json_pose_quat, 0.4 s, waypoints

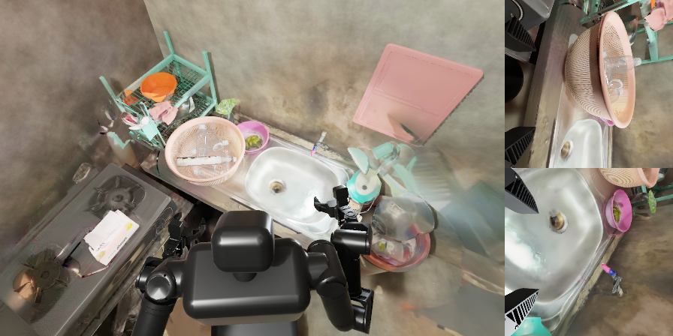R 372 -348 185, 79 18 -58, 25 -97 4, 94. L 316 235 158, 88 -24 -41, -29 -96 -5, 94. Camera -141 -29 1320, 51 0 -86, -5 -100 -2
{"right": {"position": [0.372, -0.348, 0.185], "rotation": [0.040, -0.881, -0.120, -0.457], "gripper": 0.094}, "left": {"position": [0.316, 0.235, 0.158], "rotation": [0.059, 0.829, -0.135, 0.539], "gripper": 0.094}}

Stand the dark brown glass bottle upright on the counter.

{"left": {"position": [0.434, 0.240, 0.210], "rotation": [0.063, 0.833, -0.309, 0.454]}}
